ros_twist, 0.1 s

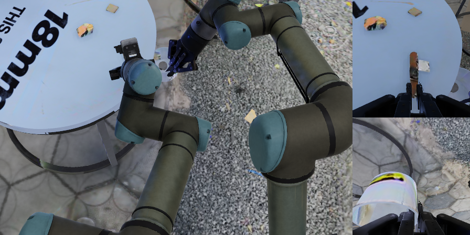R 641 68 441, -27 59 -76, -93 -37 4, 7. L 631 189 531, 57 10 -81, 13 -99 -4, 10. Camera 2 173 1655, 37 -7 -93, -19 -98 0

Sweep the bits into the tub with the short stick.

right_twist: {linear: {x: 0.000, y: 0.000, z: 0.000}, angular: {x: 0.00, y: 0.00, z: 0.00}}
right_gripper: {position: 0.000}
left_twist: {linear: {x: 0.000, y: -0.063, z: -0.003}, angular: {x: 0.00, y: 0.00, z: 0.00}}
left_gripper: {position: 0.000}
